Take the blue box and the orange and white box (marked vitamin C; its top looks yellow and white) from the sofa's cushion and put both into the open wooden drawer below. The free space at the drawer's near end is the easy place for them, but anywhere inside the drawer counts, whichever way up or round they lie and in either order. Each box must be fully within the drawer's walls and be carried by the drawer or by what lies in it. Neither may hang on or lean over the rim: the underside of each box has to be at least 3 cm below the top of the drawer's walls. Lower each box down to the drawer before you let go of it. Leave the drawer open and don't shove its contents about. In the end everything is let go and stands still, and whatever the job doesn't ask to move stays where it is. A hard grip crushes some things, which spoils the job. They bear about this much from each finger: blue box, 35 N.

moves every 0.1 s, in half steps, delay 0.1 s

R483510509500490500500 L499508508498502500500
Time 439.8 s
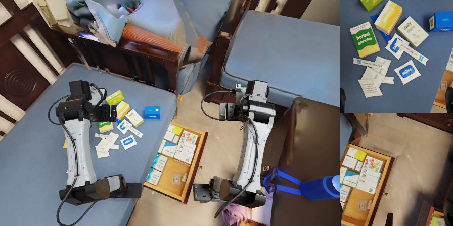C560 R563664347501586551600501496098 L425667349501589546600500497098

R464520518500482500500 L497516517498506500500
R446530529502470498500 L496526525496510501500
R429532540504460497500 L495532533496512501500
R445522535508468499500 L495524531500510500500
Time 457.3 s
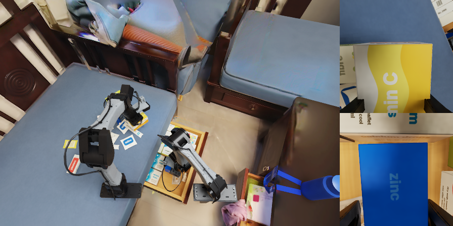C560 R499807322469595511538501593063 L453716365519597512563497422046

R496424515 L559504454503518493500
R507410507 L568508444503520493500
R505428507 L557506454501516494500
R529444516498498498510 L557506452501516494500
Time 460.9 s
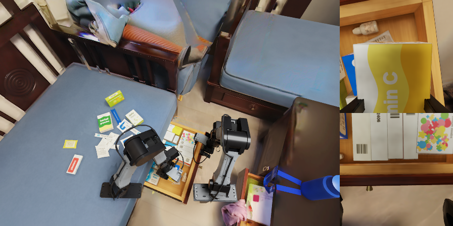C560 R545770345468594512537501593097 L493776306521596482446496416046

L500586478499512492500
L503566479499508492500
L508564487498506490500
L511568492500506488500
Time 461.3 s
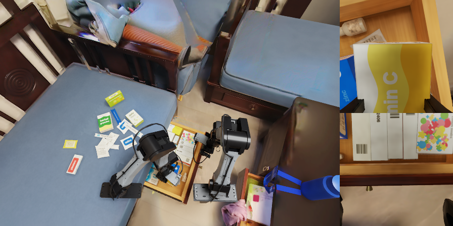C560 R545770345468594512537501593097 L492789304520596481442496418046

L507582491499504492500
L498584486497504494500
L498580486495504495500
L498564486497504494500
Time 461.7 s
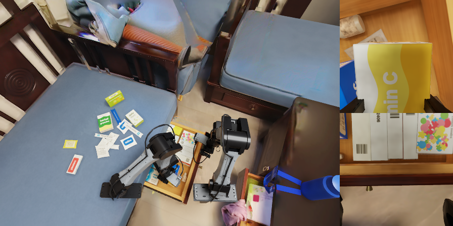C560 R545770345468594512537501593097 L493802304522596482442498419046

L495550485495504495500
L491534483495504497500
L489528480493504497500
L482518477494504499519
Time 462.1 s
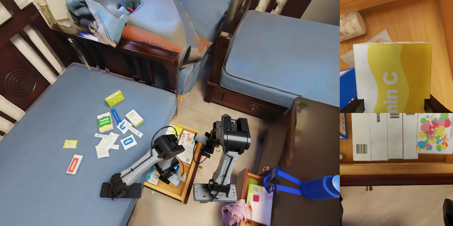C560 R545770345468594512537501593097 L495810306524596483442501419046

L480510475492504501519
L482504477494504501512
L482504477492504501500
L480504475492504501500
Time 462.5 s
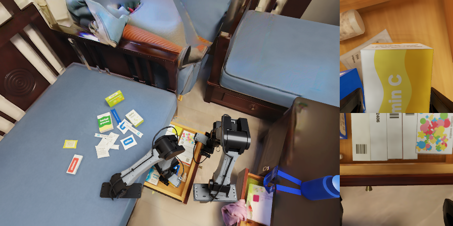C560 R545770345468594512537501593097 L495812306525595483442501419064

L480504477492504501500
L482478479494504501500
L483450482494504503500
L488422488
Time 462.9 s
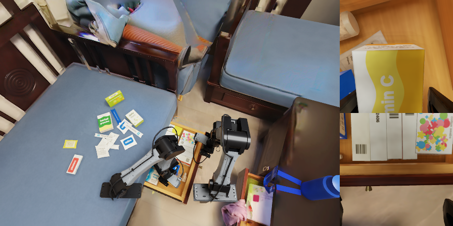C560 R545770346468594512537501593097 L493811303524595481441499419064

L509404503
L515406508
L507436503
L496450499498500502534
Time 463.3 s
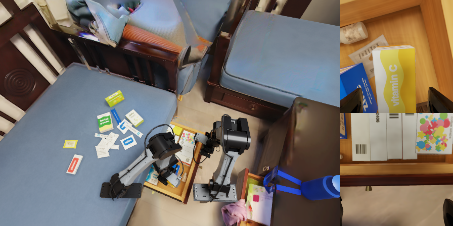C560 R545770346468594512537501593097 L495798304526595481441500420064

L489458498497500505534
L492454501497500505519
L501456506
L501462506
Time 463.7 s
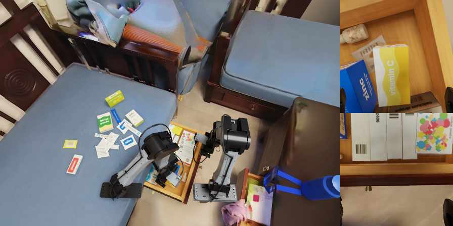C560 R545770346468594512537501593097 L494792303524595480440499420097

L499468504
L496472503
L497472505
L497472505
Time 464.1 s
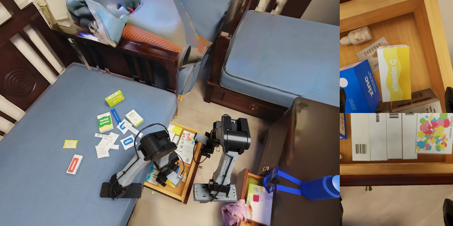C560 R545770346468594512537501593097 L494788304524595480439498420097

L497472507
L497478507
L497484505
L497488505
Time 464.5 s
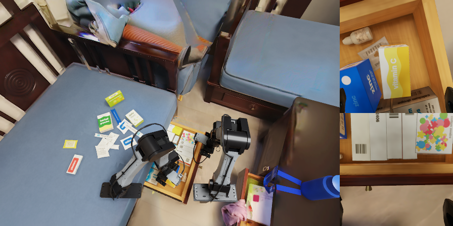C560 R545770346468594512537501593097 L494786304523595479439498421097

L499488504
L499488506
L499488506
L499488506
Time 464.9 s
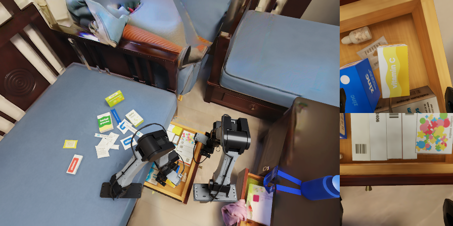C560 R545770346468594512537501593097 L494786304523595479440497420097

L500492502
hold
hold
hold
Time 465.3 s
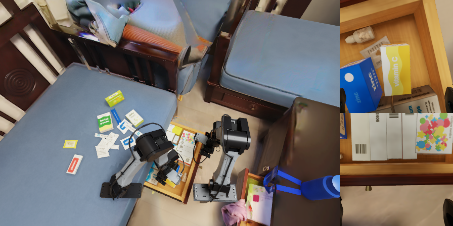C560 R545770346468594512537501593097 L494785305524595480440498420097

hold
hold
hold
hold
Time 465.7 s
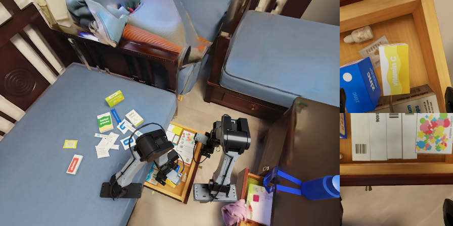C560 R545770346468594512537501593097 L494785304523595479440497420097

hold
hold
hold
hold
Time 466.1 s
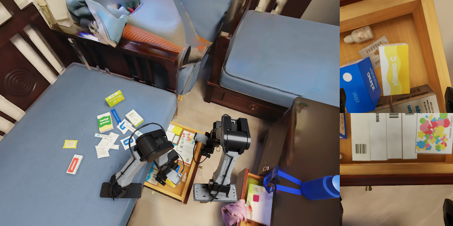C560 R545770346468594512537501593097 L494785304523595479440497420097

hold
hold
hold
hold
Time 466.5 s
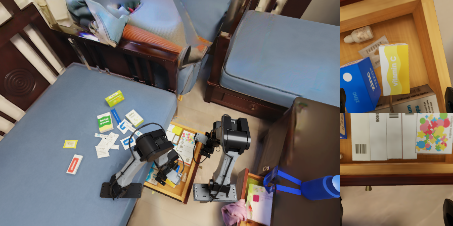C560 R545770346468594512537501593097 L494785304523595479440497420097

hold
hold
hold
hold
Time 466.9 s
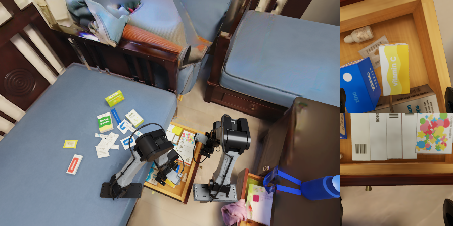C560 R545770346468594512537501593097 L494785304523595479440497420097

done
